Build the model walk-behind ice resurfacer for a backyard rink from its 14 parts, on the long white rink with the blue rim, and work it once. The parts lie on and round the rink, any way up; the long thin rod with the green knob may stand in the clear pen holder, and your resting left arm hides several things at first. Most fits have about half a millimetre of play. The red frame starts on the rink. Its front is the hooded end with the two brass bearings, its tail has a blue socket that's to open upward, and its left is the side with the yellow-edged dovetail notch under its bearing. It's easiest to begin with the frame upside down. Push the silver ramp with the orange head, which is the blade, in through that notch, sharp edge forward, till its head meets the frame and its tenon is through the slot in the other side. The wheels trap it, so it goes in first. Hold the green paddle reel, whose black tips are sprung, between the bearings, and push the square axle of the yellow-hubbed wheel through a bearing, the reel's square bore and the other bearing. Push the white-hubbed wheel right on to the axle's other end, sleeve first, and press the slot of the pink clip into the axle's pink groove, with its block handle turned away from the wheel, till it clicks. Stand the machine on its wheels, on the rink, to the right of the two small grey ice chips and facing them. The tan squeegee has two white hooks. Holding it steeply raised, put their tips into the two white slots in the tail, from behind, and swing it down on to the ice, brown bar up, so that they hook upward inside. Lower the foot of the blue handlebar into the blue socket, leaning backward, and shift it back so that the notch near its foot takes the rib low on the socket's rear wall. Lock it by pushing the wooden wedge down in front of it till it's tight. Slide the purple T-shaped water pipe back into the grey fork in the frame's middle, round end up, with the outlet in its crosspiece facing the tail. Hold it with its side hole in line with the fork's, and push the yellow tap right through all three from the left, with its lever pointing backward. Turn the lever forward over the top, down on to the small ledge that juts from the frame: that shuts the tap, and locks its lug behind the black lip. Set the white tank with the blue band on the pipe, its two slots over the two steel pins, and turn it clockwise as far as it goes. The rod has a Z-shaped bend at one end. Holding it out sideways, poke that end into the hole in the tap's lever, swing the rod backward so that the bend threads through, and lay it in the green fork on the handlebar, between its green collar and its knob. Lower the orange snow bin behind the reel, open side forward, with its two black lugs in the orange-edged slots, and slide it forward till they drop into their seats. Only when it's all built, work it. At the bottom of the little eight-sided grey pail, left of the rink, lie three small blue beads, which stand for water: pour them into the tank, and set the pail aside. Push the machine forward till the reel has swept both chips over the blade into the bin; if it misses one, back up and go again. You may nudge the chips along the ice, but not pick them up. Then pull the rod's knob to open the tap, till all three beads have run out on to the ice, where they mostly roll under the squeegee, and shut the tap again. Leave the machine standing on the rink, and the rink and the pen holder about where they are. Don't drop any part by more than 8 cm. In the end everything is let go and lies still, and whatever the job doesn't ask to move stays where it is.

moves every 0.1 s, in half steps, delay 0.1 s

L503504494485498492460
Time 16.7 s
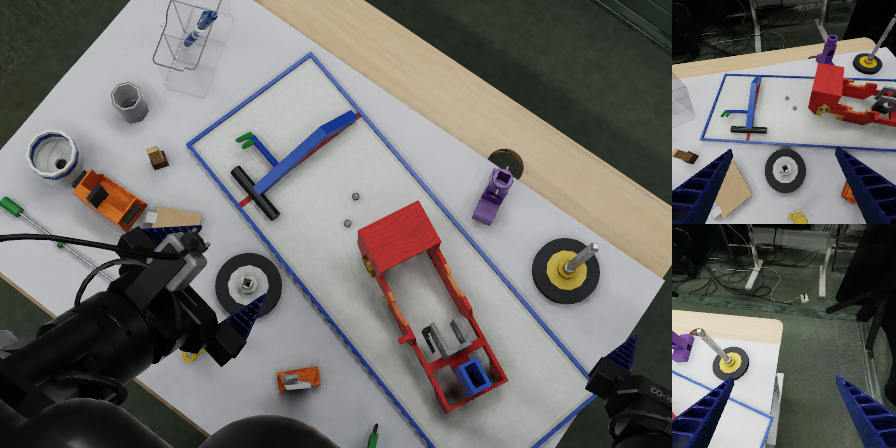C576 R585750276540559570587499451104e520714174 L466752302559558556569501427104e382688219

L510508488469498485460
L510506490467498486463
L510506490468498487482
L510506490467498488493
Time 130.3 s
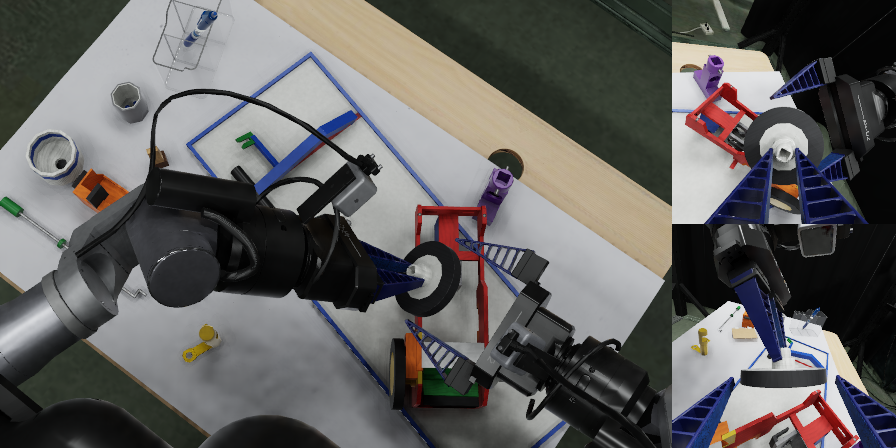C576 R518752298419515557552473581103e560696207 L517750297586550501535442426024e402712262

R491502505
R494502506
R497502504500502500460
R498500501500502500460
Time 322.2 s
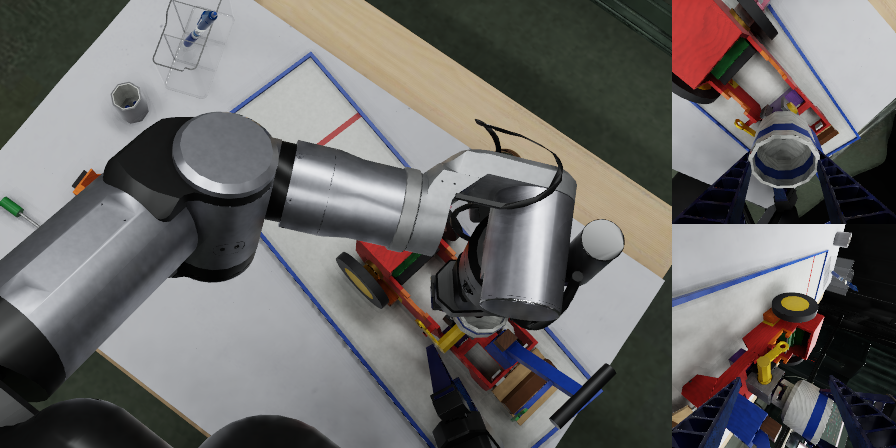C576 R523770277471546584460414533089e564694172 L535761290501600500600499498060e471676299

L500502500500536500490
L500502500501536502490
L500500500501538502490
L498500501500538500490
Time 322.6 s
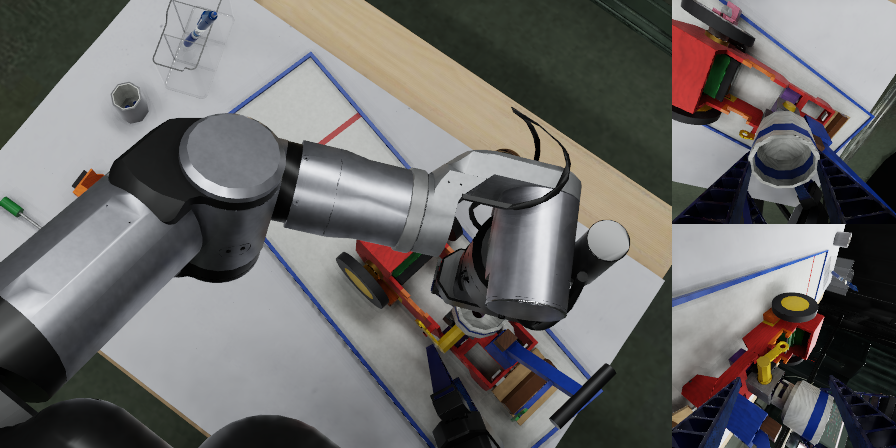C576 R523770277471546584460414533089e564694172 L535761290501600500595499470060e472675298

L498502501500536500490
L500502500500538500490
L500500500500538500490
L500500500500536500490
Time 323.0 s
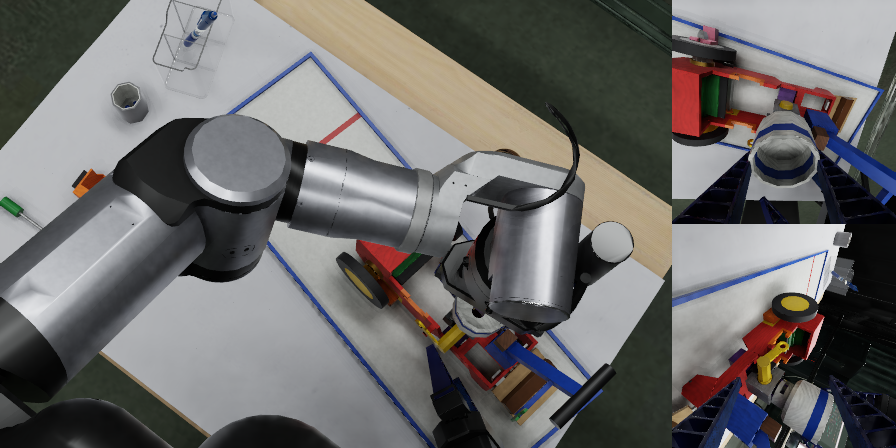C576 R523770277471546584460414533089e564694172 L535761290501600500583499444060e473674298

L500502500501538502490
L500502500501534502490
L500500500500528500490
L498500501500514500490
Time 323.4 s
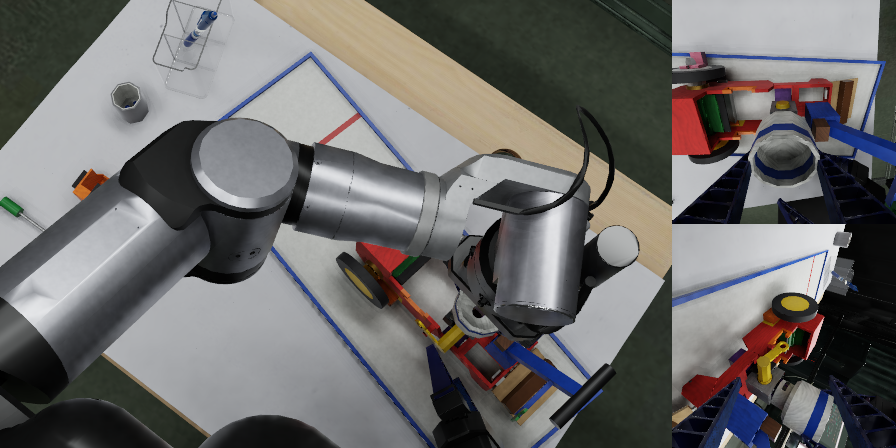C576 R523770277471546584460414533089e564694172 L534761290501600500565499424060e474673297

hold
hold
hold
L500502500500500500517
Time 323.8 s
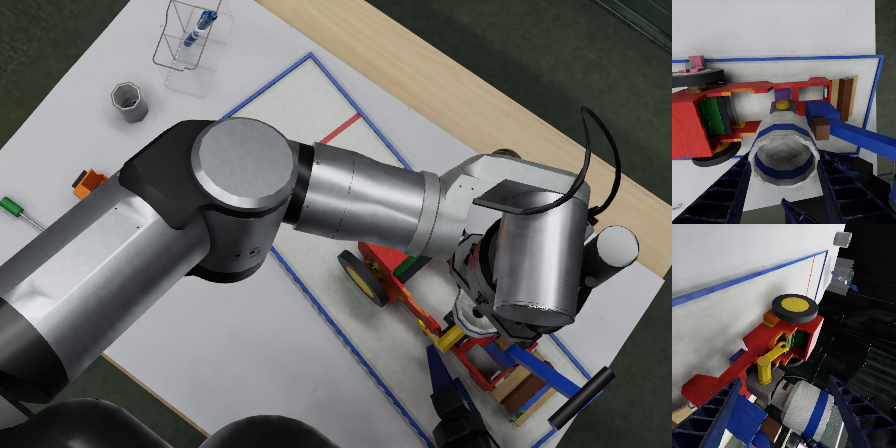C576 R523770277471546584460414533089e564694172 L535761290501600500562499422060e474673297

L500502500500500500517
L500500500500500500513
hold
hold
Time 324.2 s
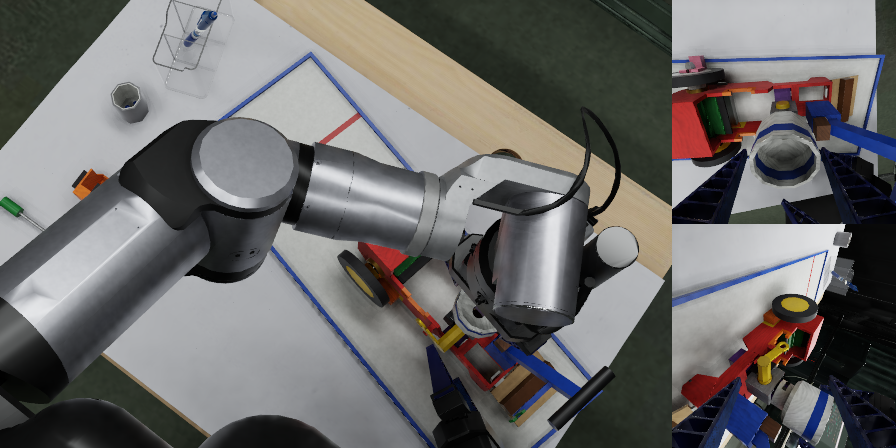C576 R523770277471546584460414533089e564694172 L534761290501600500562499422075e473673298

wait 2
L488458495497494499500
L475418491493490499500
L459434488486482496465
L444470480482472496465
L458494486488484499478
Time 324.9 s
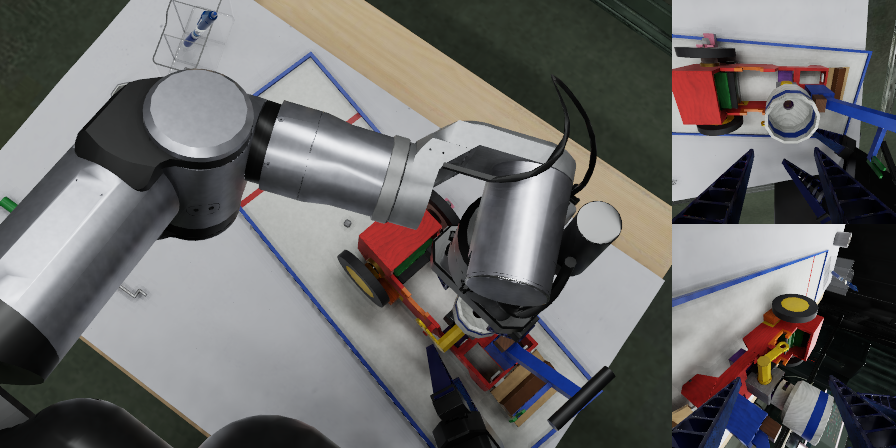C576 R523770277471546584460414533089e564694172 L528750289503600493572493431053e466670306

L461500491489484497500
L446504492485472497500
L430516501484466500500
L436520503483466498500
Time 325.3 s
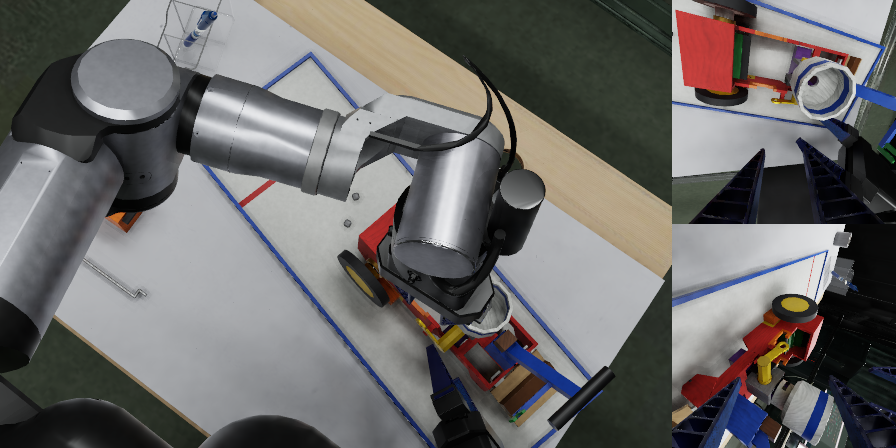C576 R523770277471546584460414533089e564694172 L517751288506599485583487446040e451673313

L435524510486466499500e408530510
L436526511487468500500e412528504
L458518506491480500500
L458520511493480499500
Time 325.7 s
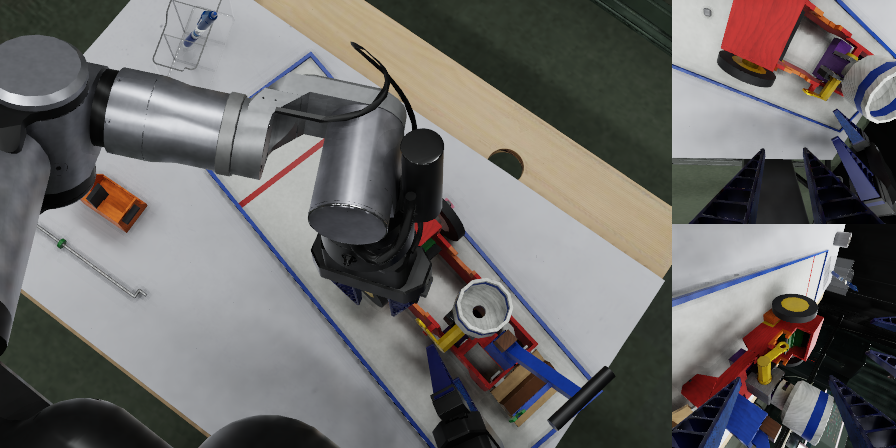C576 R523770277471546584460414533089e564694172 L504756290511597477593482468040e434677315

L451524515493474499500
L448524517493476504500
L453520514494478501500
L447524519494474501500
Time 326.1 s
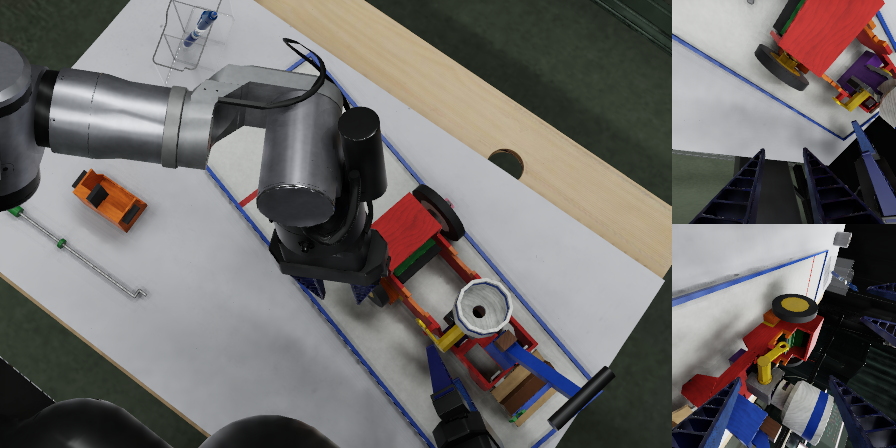C576 R523770277471546584460414533089e564694172 L495760294514596475597481485040e422678315

L443526517495476503500
L445524516496476502500
L440524519496476502500
L433526520496474505500
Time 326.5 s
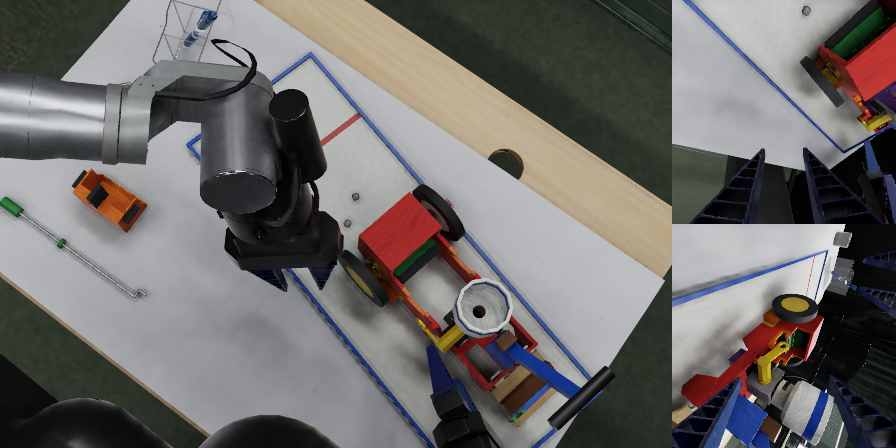C576 R523770277471546584460414533089e564694172 L483765298518595475598482503040e410677313

L463514511496484502500e465504485
L462512509498486501500e466502484
L449514516499480503500
L431520519499478507500
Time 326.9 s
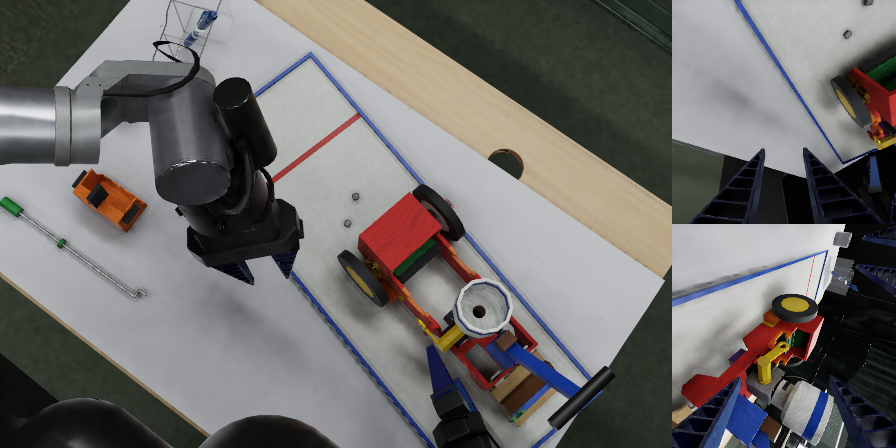C576 R523770277471546584460414533089e564694172 L473769301520595476597484517040e400676310

L460512510499486503500
L457510509499486503500
L444512514499480503500
L428516518499478507500
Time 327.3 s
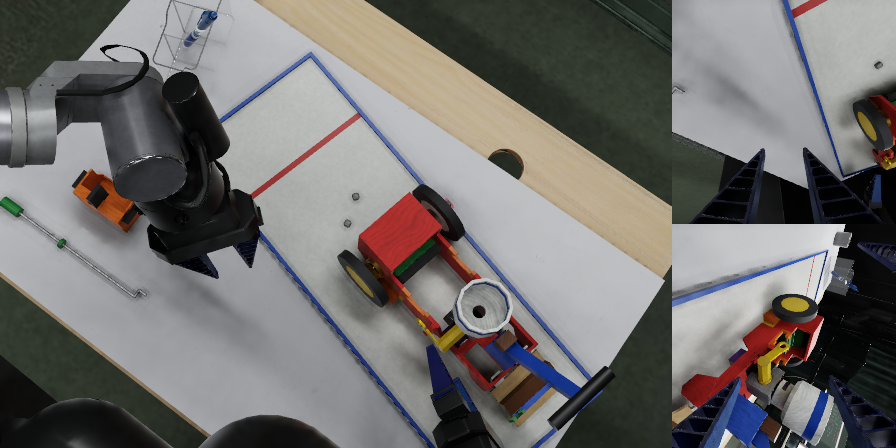C576 R523770277471546584460414533089e564694172 L462772304520596478595487530040e393673308

L455510508500486504500
L456508510500486504500
L442508515500482504500
L428510518501480506500
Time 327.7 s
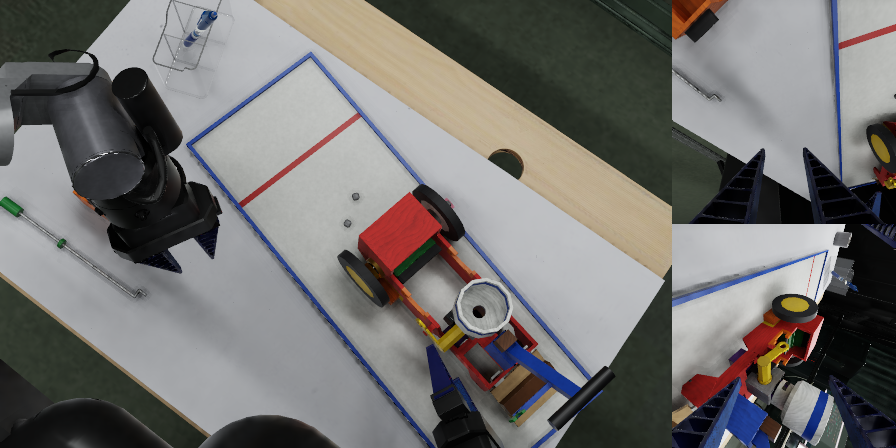C576 R523770277471546584460414533089e564694172 L451774307519596480591490541040e386668305

L454508511502488504500e475490484
L453506509502488504500e477490483
L441506513503484505500
L426508514502482508500
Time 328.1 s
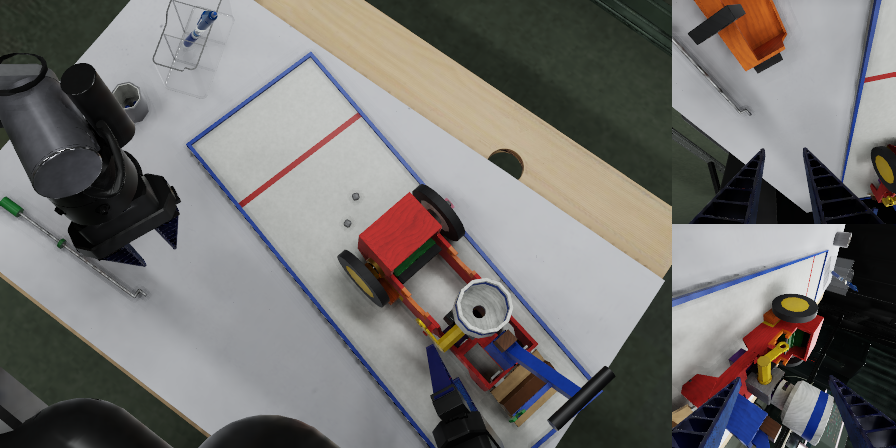C576 R523770277471546584460414533089e564694172 L439775310518597484586493550040e381664302

L456504510500488504500
L452504512503488505500
L441504518504484507500
L424506515503482510500
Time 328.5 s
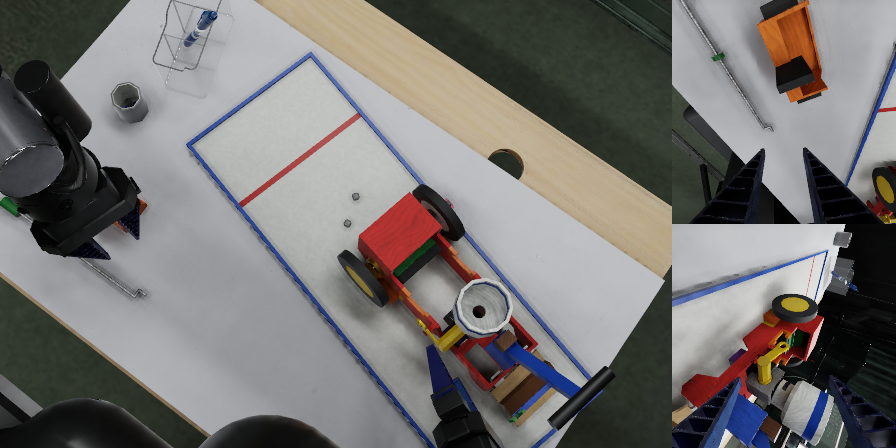C576 R523770277471546584460414533089e564694172 L428776312515598487581495559040e378659300

L453504514503488505500
L453504514503488505500
L442504519506486506500
L425506522506484511500
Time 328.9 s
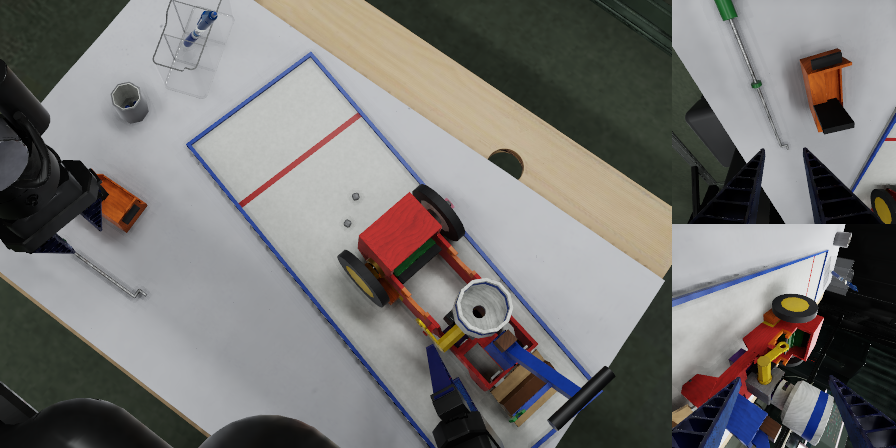C576 R523770277471546584460414533089e564694172 L417777315512599491575497567040e376655298

L453506514503490505500
L454508520503490505500
L443510528505486509500
L436512529506486511500
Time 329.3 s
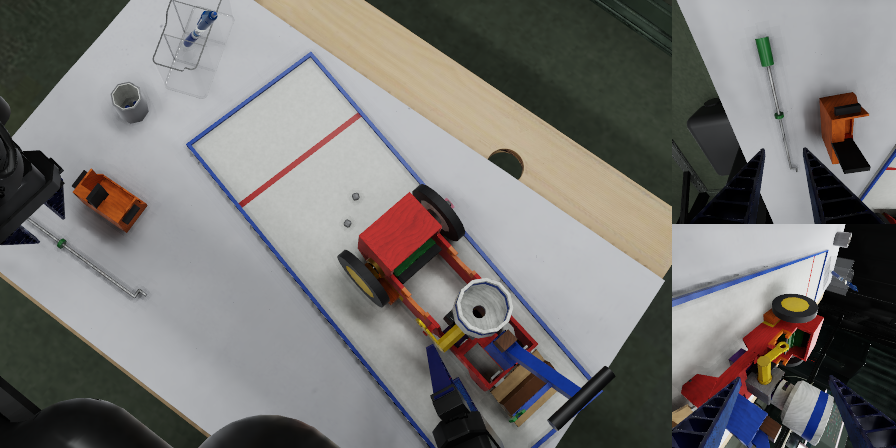C576 R523770277471546584460414533089e564694172 L405778319508600494569499573040e374653297

L456510519504490507500
L466512518503492505500
L471514522503492505500
L474514523503492505500
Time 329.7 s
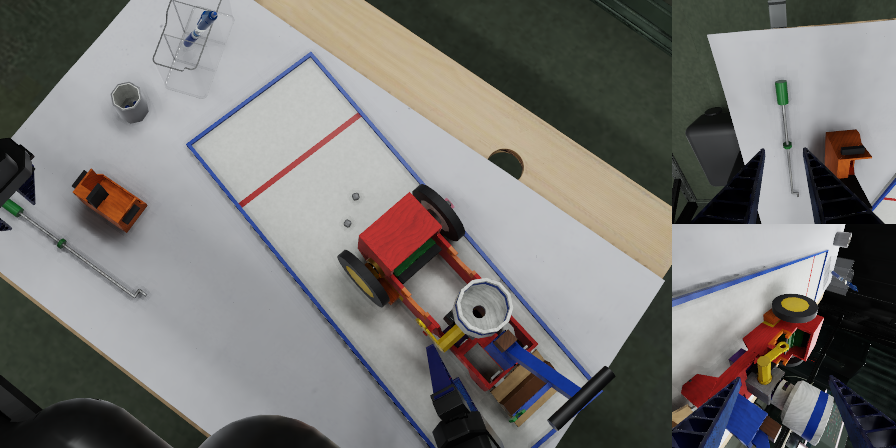C576 R523770277471546584460414533089e564694172 L396781324503600498563500577040e374654297

L481510519505494504500
L483508516504496503500
L488508511501498502500e496516493
L490506510501496502500
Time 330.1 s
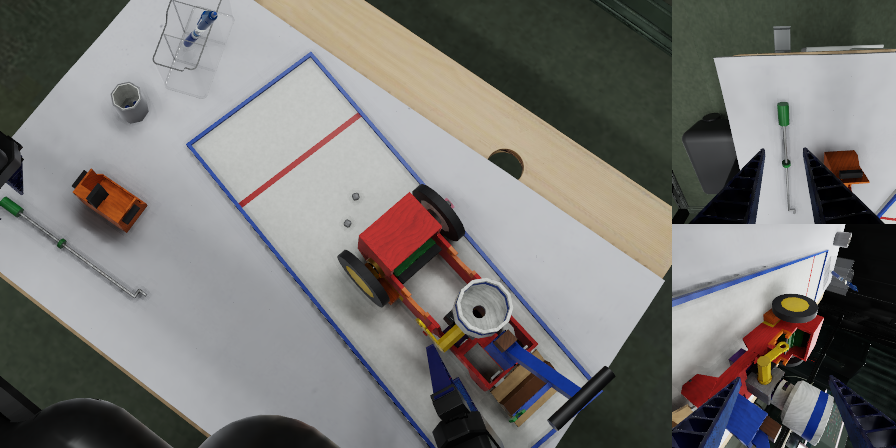C576 R523770277471546584460414533089e564694172 L392783327500600500561500580040e374657297

L490504510
L489506508502498504500
L490506507
L493504508501498502500
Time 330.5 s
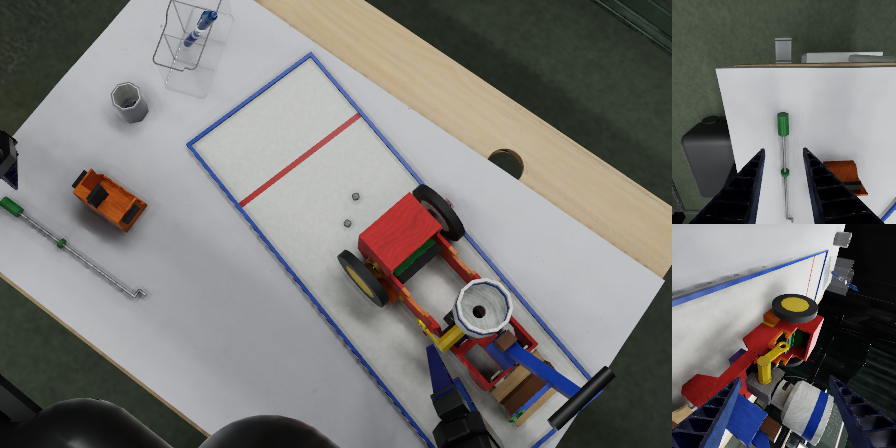C576 R523770277471546584460414533089e564694172 L390784329498600501559501580040e374659296

L494502506
hold
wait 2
L500510500
L502516499
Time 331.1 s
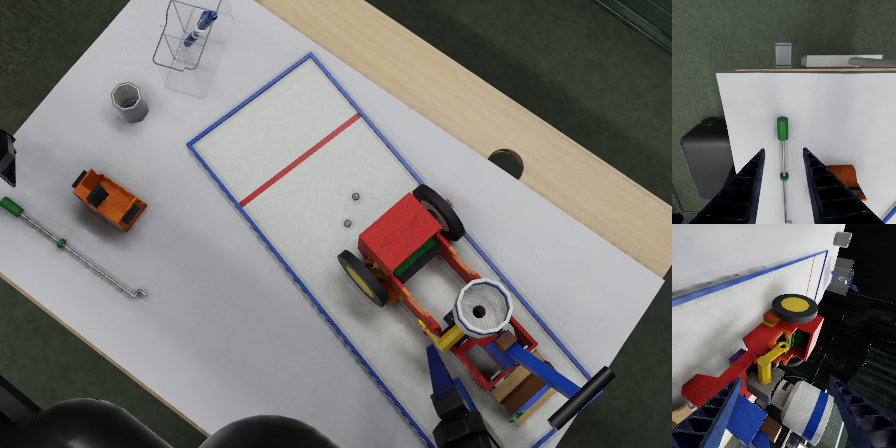C576 R523770277471546584460414533089e564694172 L389784330498600501559501581040e374660296

L503520496498500501500
L502518499
L502518499498500501500
L500512500
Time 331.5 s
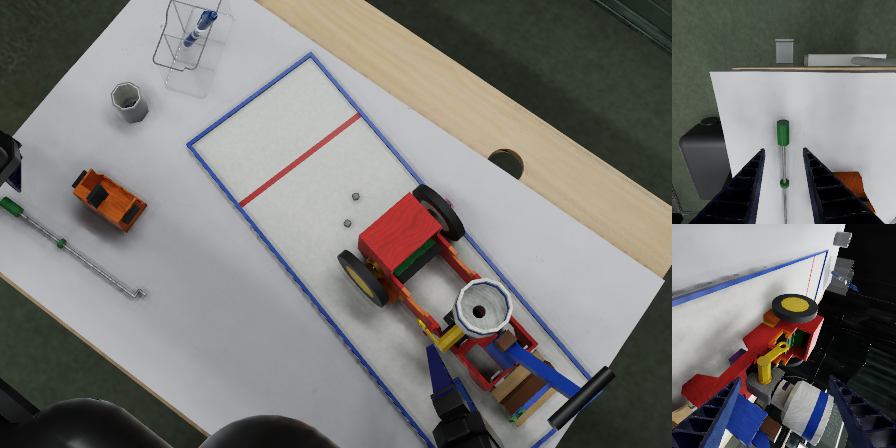C576 R523770277471546584460414533089e564694172 L390788329497600500558502581040e375664296

L500512500
L498516501
L498518501
L498514501
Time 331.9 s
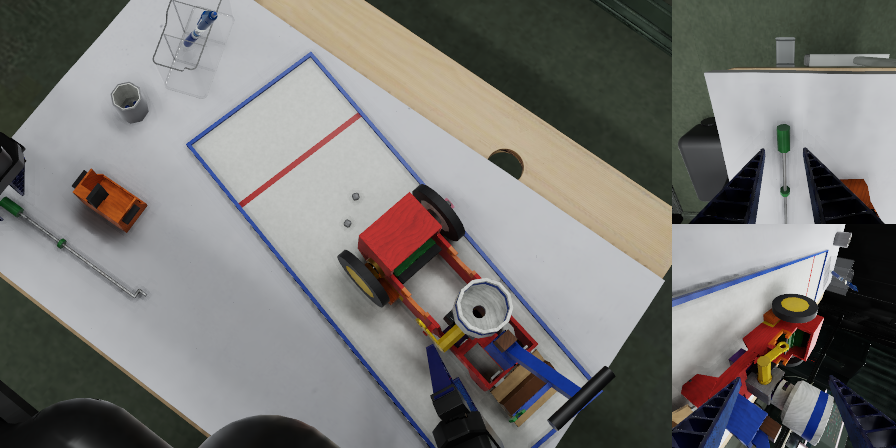C576 R523770277471546584460414533089e564694172 L390791329497600499558502581040e376667295

L498512501
L498512501
L499512503
L499512503
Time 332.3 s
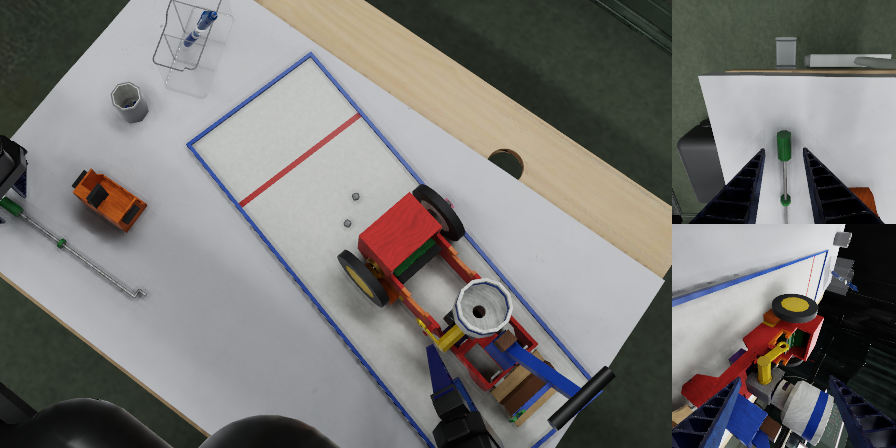C576 R523770277471546584460414533089e564694172 L390794329497600499558502581040e377670295

L500508500
L500504500501500502460
L500502500501500502460
L504500500500500500476
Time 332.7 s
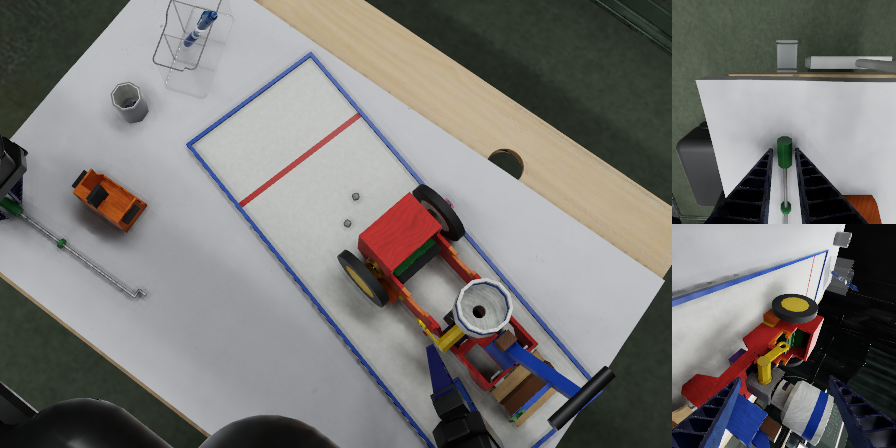C576 R523770277471546584460414533089e564694172 L389795329496600500558502581019e377671295

L504500500499500498487
L503500501499500498487
L501500502500500500487
hold
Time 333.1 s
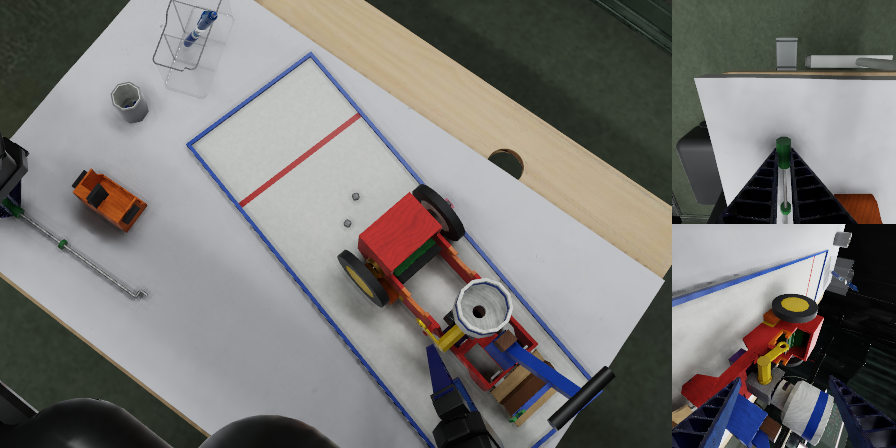C576 R523770277471546584460414533089e564694172 L389796329497600499558503581013e377671295

hold
hold
hold
R487490480494490494460 L507472492501506497490
R477484465491484487460 L514442484503510494490
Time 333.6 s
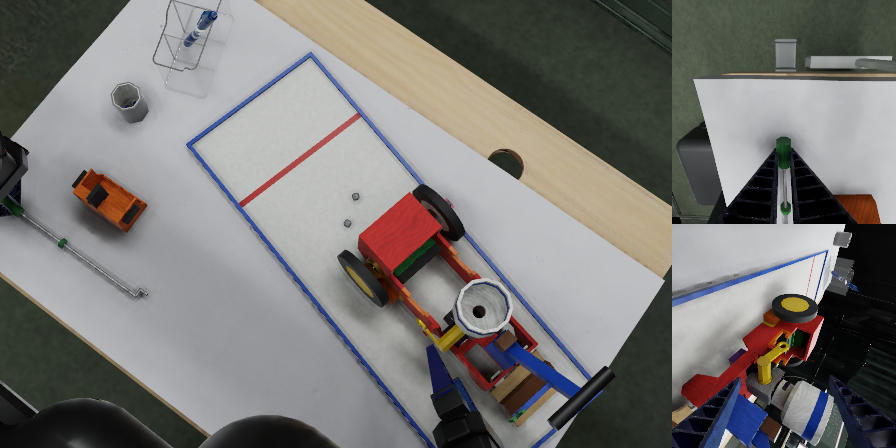C576 R522770276470547583458415533082e564693172 L390794329497600500559502581014e377670295

R480484475494490492460 L508460489503508496490
R482486483495492496474 L508478489501506497490
R480480475492484489487 L524494478504516491490
R472470465486476482500 L541504467510528485490
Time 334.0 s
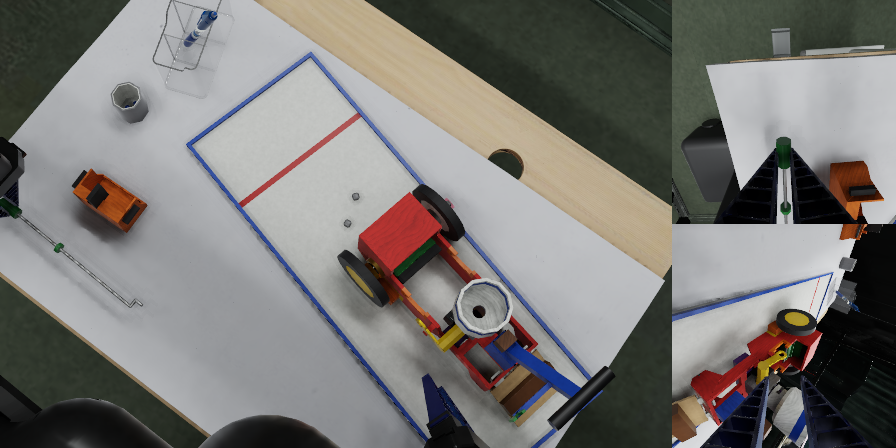C576 R519768270467554577449421534032e568688170 L392787327500600502564498577014e374662295

R472464469486470482500 L555512459511532483490
R475464475487468484500 L560510464511532483490
R486464482490468485500 L566506471511530483490
R489464488492468489500 L569504472511528483490
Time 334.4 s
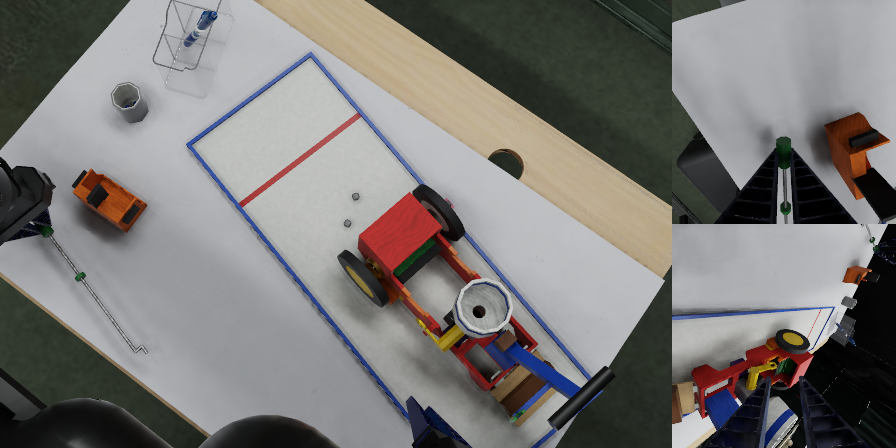C576 R514761264460566563433432529030e579673182 L404789321514599510579483559014e372661292

R494478494494478494500 L545502483508518489490
R497480495497480495500 L547498486505516488490
R497476490494474494500e510448531 L562494489510522485490
R498476496497478495500 L555496489509516486490e493516483
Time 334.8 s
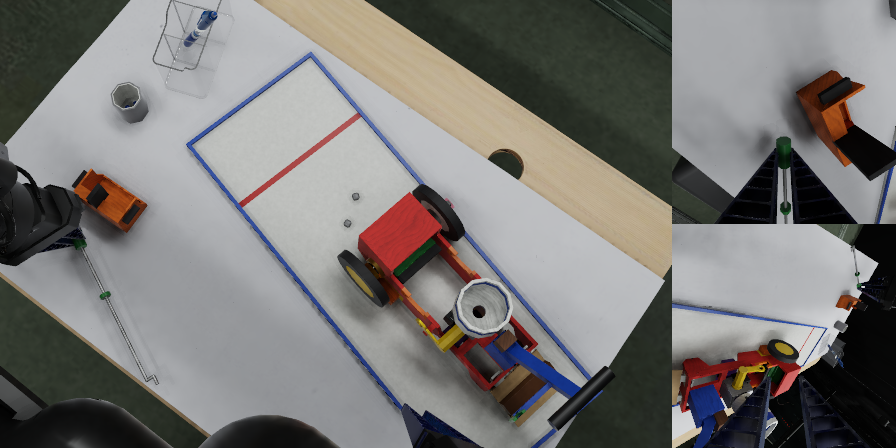C576 R513756262453571552425436519030e583661191 L415789317525596513585472544014e371663291

R497476499498478496500 L554492487509516486490
R496476493496472497500 L561488488512520484490
R503478501498476496500 L559490487509516486490
R504480498500478500500 L555488489510516488490
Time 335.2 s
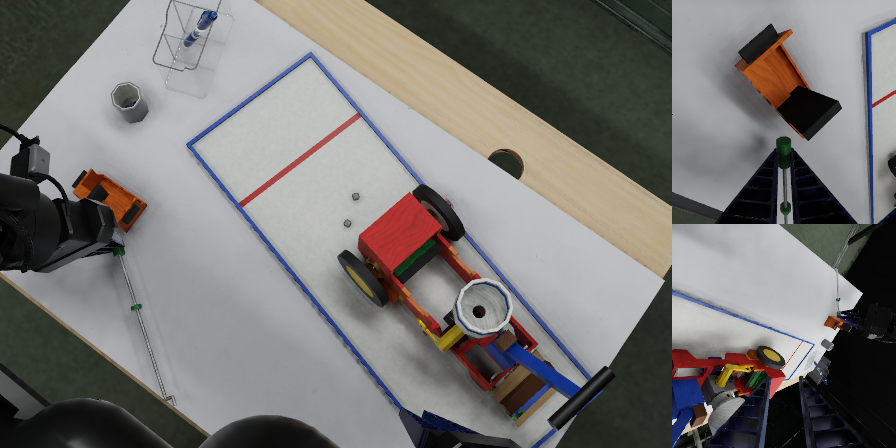C576 R513751261446573542421438506030e584652197 L428787315537592516587460530014e370666288

R500478496501474502500 L564482489512520484490
R504480500502476499500 L559484487510516485490
R503480501503476501500 L556482486510516485490
R501478497504474503500 L564476484512518484490
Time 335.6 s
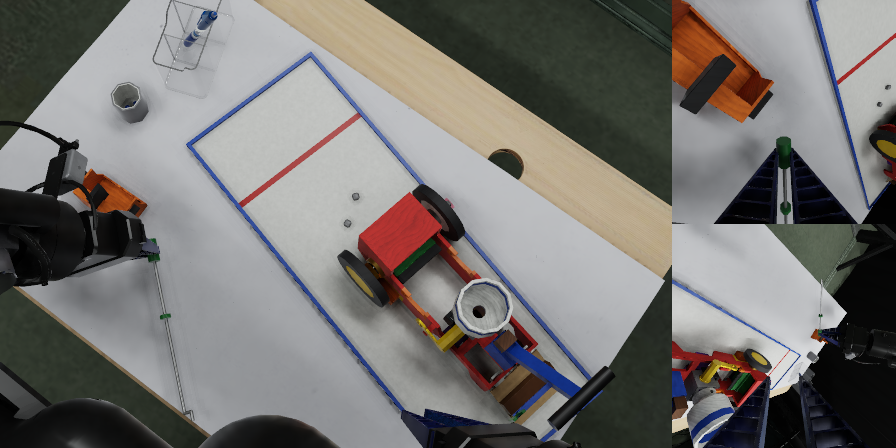C576 R512746260438572532422437492030e584646200 L440784312548586518585450515014e370669286

R504480503505478502500 L560478484510516485490
R505480504506478503500e503516485 L558476485510516485490
R504478503507476505500e503526480 L560472484514518484490
R505480504506480506500 L560470481511516483490
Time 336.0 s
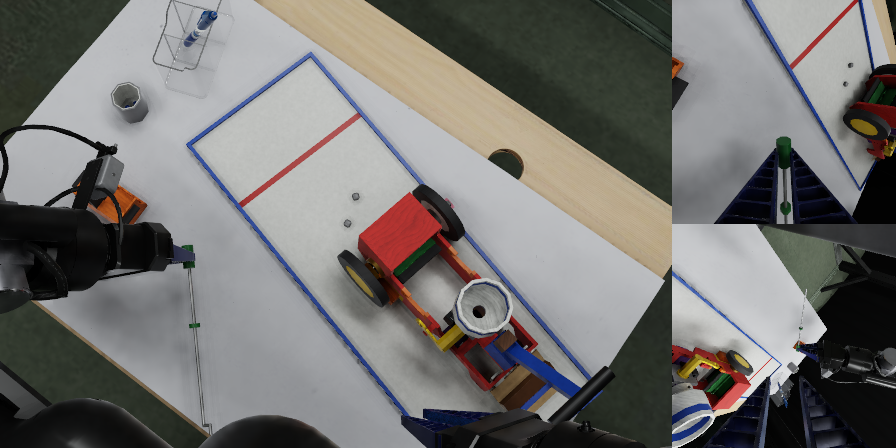C576 R512741260432569522427436475030e584646200 L452779309559579518580440499014e370672284

R504480507508480507500 L556470482511514483490
R504480507509478509500 L559466480514516484490
R506484506506480508500 L557466479512514484490
R508484511508482507500e498534501 L553462481511514483490
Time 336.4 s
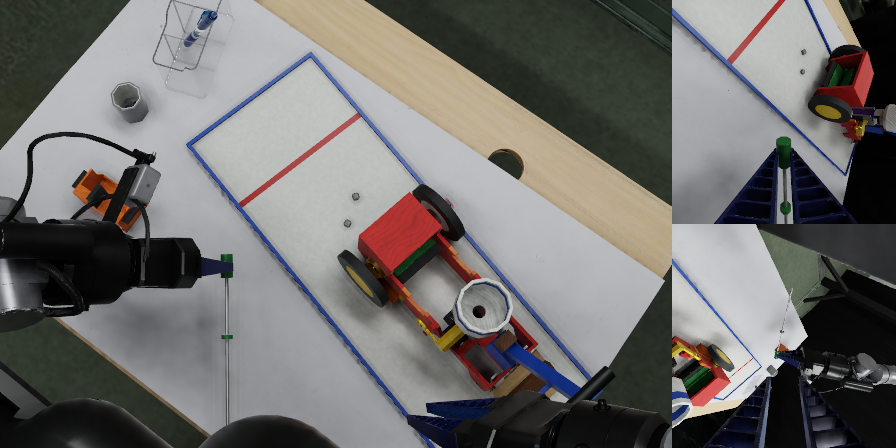C576 R513737260425565514436434460030e584650199 L464773305570569518572432484014e371675282

R509482513509480509500e496542502 L555460480513514482490
R510482515509482509500 L552460479514514484490
R515484519511482508500 L552456479513512482490
R516482521510480510500 L551454477513512482490
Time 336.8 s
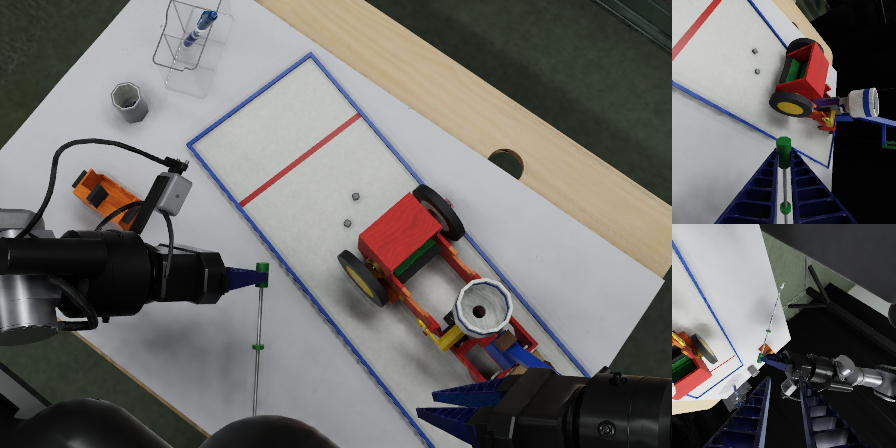C576 R515733263420559506447434447030e583656202 L475765301580558516560426470014e371677281

R517484523510482510500e485544524 L549456476513512482490
R520486528512484510500e482548526 L547452477513512482490
R521484532512484510500 L547450477513512482490
R523484531512484510500 L548448479515512481490
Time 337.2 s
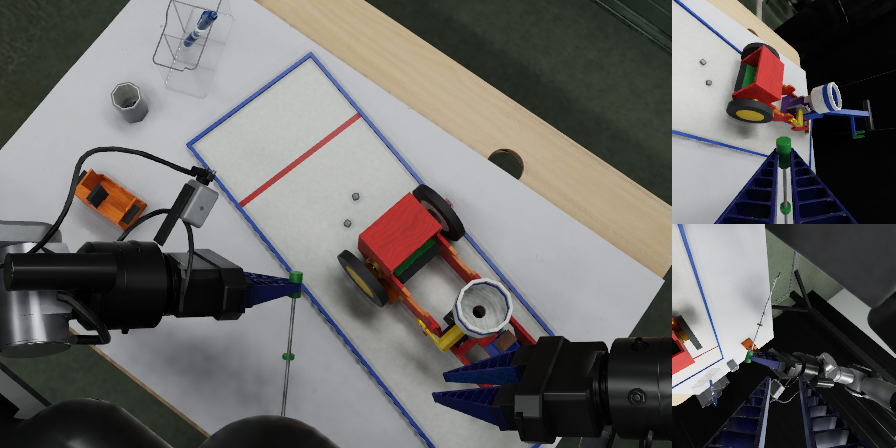C576 R518729267415553499461435434030e580664207 L485755296588546514547422458014e372680280

R515492519507492505500 L546448480515512481490
R506498511 L545446478513512482490
L545444478513510482490
L544442481515510481490
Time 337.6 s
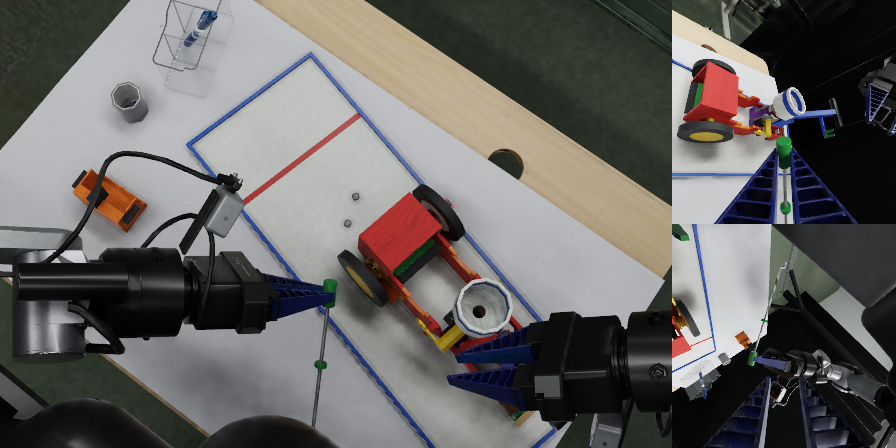C576 R521728270414550497466437430030e577669212 L495744292594533510533422446014e374682280

L542440485514510479490
Re495516498 L542442485514510479490
Re494516497 L540442486515508481490
L539438488514508479490
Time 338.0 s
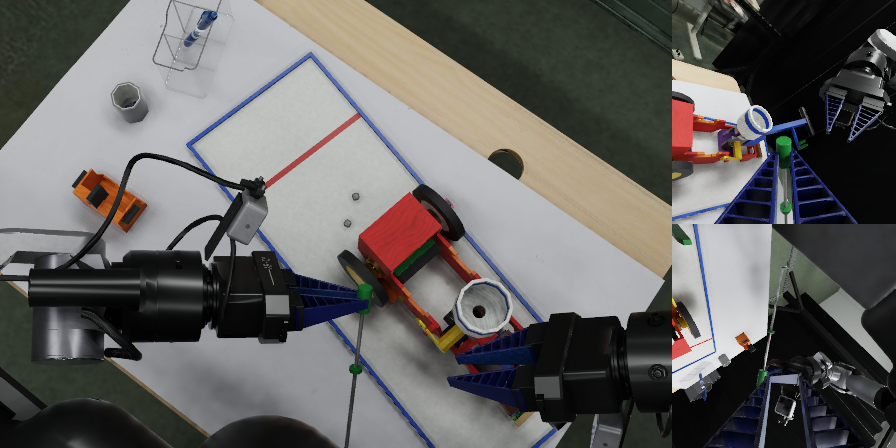C576 R521728270414551496466437430030e577670211 L503733288598518506517425437014e376685281

L536440492514508479490
L525464496510504488490
L520474499507502492490
L520470499506504490490
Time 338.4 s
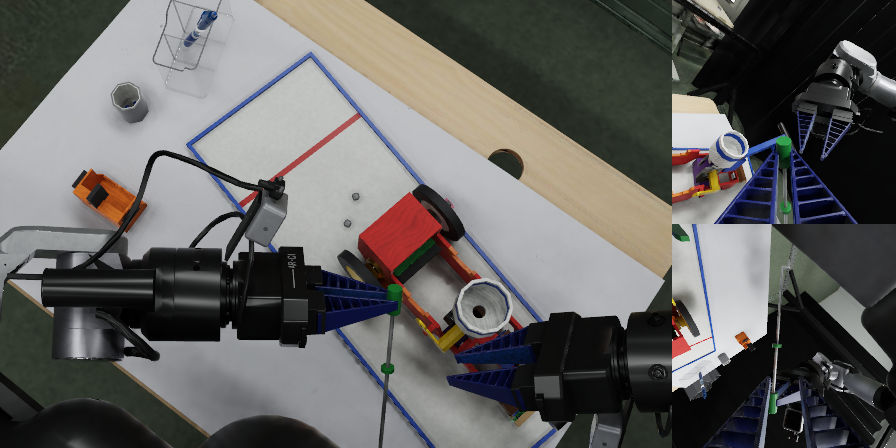C576 R521728270414550496466437430030e576671211 L510723286600506502506429430014e379688282

L518468500506504490490
L513478500505502493490
L512482501505502493490
Re496512500 L510484502504502495490
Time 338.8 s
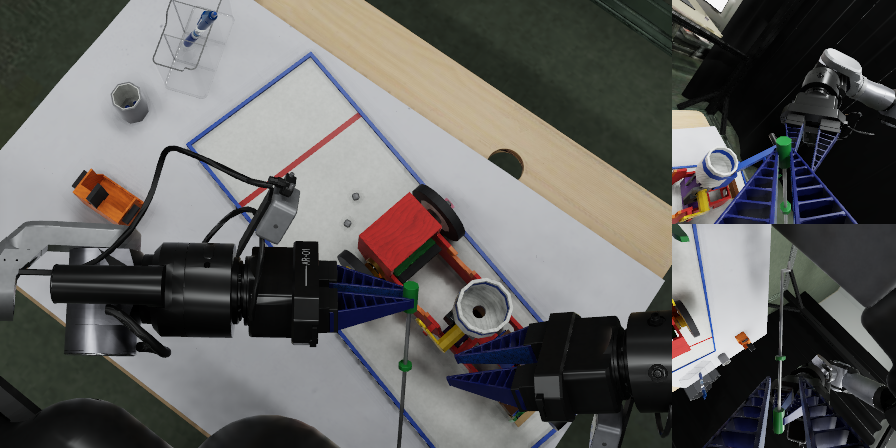C576 R521728270414550496466437430030e576671211 L513717286600500500500431427014e381689284

Re495512498 L508490502503500496490
L507488501503500496490
L505488502504502495490
L505488502
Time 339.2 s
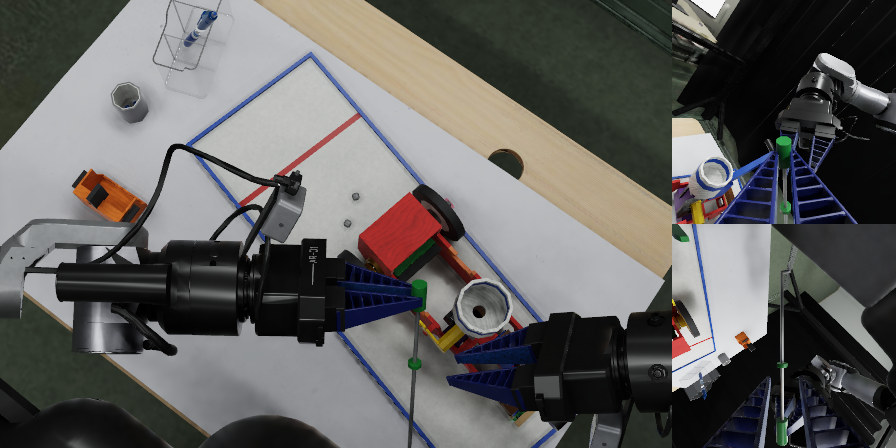C576 R521728270414550496466437430030e576673210 L515715286600497499497433426014e382690284

L505492502504500498490
L503496501
hold
hold
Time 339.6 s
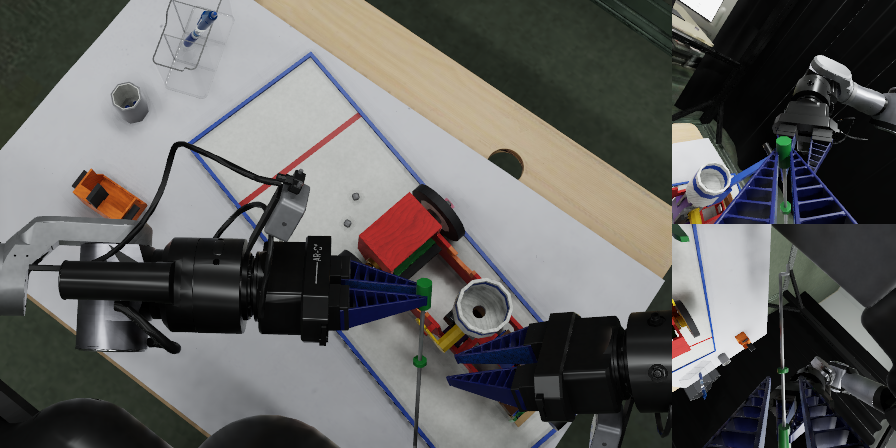C576 R521728270414550496466437430030e576673210 L515714286600496499496434425014e383690285

hold
R484510500499502498500
R473520501500502496500
R476518497
R480514497
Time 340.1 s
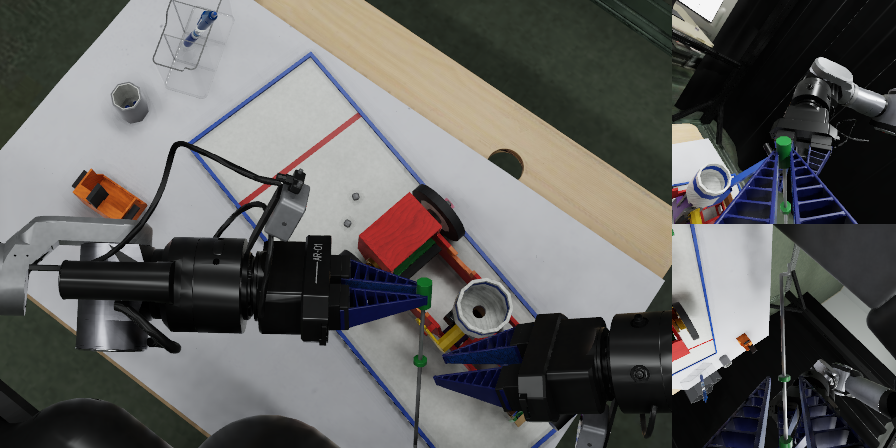C576 R518730270414552497465438430030e576673210 L515713286600496499496434425014e383690285

R481512499
R484510500
R487510500
R486510499e495514491
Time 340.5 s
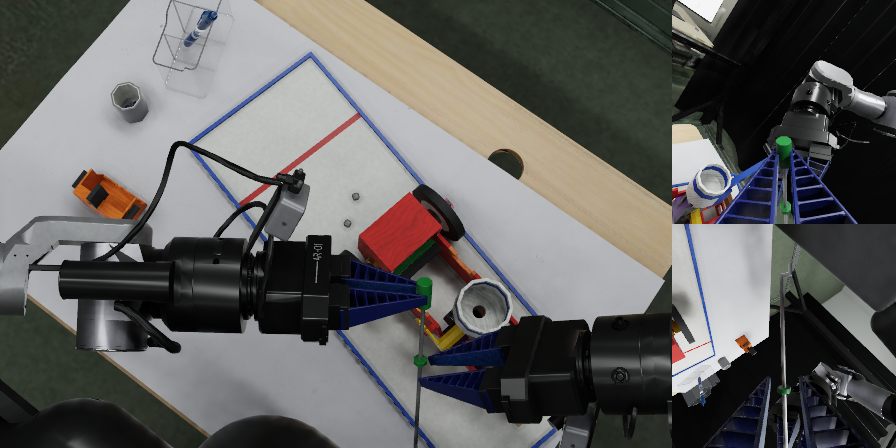C576 R514732270415552497465438430030e575675209 L515713286600496499496434425014e383690285

R486508499e495516491
R489502501
R494502501
R493502499
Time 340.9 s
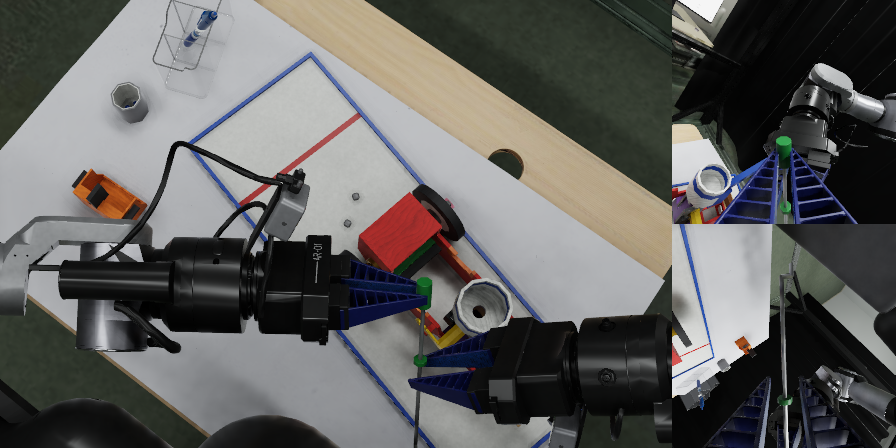C576 R512734270415552497465438430030e574677209 L515713286600496499496434425014e383690285

R496502500502502499469
R498500501502502499469
R503500501500502500484
hold
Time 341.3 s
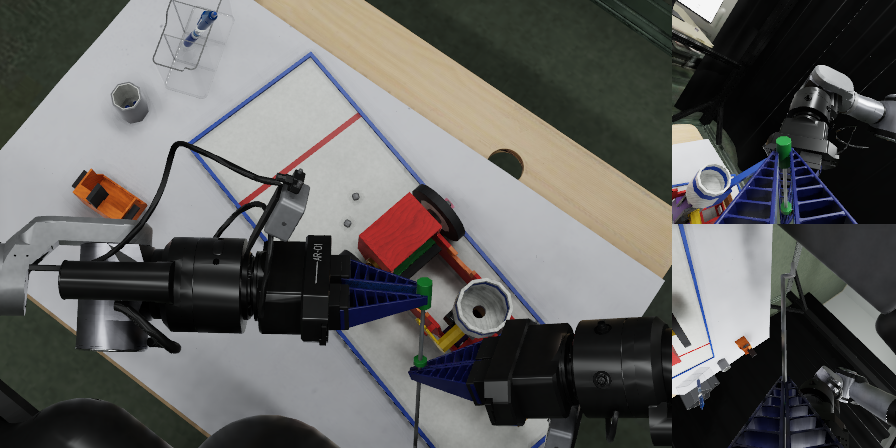C576 R511734270415552498464438430004e575677208 L515713286600496499496434425013e383690285

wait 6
L500500500500500500517
L500500500500500500517
L500500500500500500513
hold
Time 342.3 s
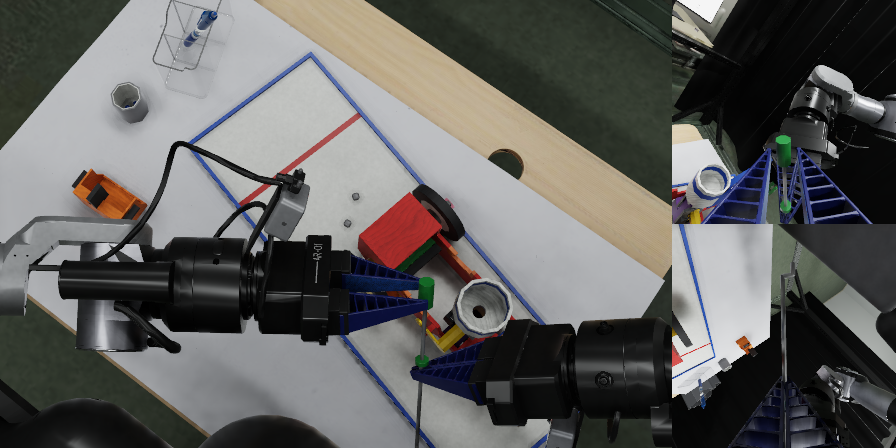C576 R512734270415552498464438430004e575677208 L516713286600495499496434425028e383690285

hold
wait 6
R506490511495508503497 L473510505498500505500
R511480521489520508497 L444520509498500510500
R517480523489522508497 L442520510498500508500
